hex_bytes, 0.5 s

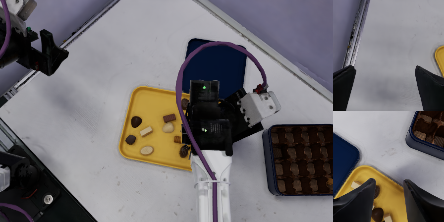R 171 649 165, 74 60 29, 36 1 -93, 40. L -282 539 324, 44 51 73, 86 0 -52, 86. Camera 762, -2 96 28, 100 2 0

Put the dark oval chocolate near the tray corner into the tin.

6927198258547E479588D800800800800800800000
